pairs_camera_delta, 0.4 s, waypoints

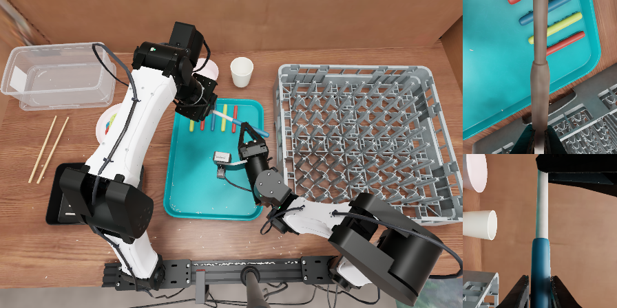R 35 -66 652, -24 -92 30, -6 -29 -95, 13. L -56 -117 663, 30 17 94, 45 -89 1, 8. Camera 793, -1 -33 -94

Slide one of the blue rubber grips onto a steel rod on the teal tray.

R: position x=+1 y=+1 z=-4 rotation rx=+0.5 ry=+2.2 rz=-0.1 grip=-13 | L: position x=+55 y=+26 z=-11 rotation rx=-3.3 ry=+3.8 rz=+0.9 grip=-8
